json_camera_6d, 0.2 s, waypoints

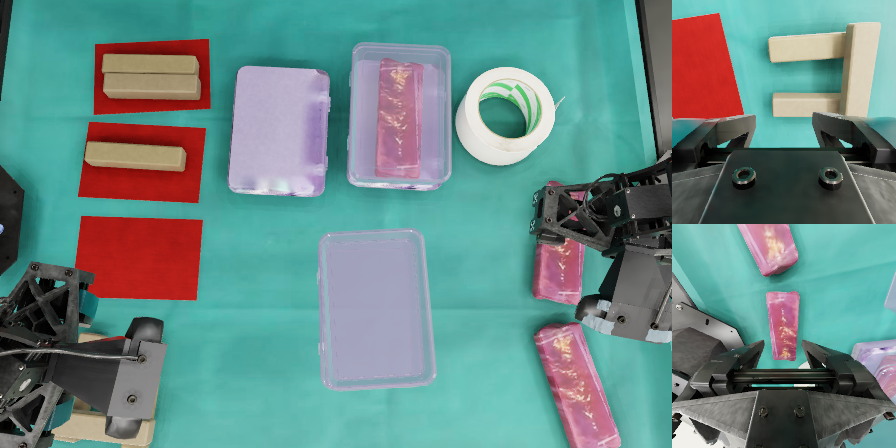R 279 14 643, -2 21 98, -98 -18 2, 64. L -257 126 552, -4 21 98, -16 96 -21, 46. Camera 680, 3 -21 -98
{"right": {"position": [0.279, 0.014, 0.643], "rotation": [-0.183, 0.961, -0.209, -0.983, -0.183, 0.018], "gripper": 0.064}, "left": {"position": [-0.257, 0.126, 0.552], "rotation": [0.986, 0.164, 0.004, -0.160, 0.964, -0.212], "gripper": 0.046}}

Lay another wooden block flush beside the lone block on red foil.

{"right": {"position": [0.278, 0.015, 0.643], "rotation": [-0.183, 0.961, -0.209, -0.983, -0.184, 0.012], "gripper": 0.065}, "left": {"position": [-0.257, 0.191, 0.539], "rotation": [0.990, 0.140, -0.009, -0.138, 0.967, -0.216], "gripper": 0.049}}
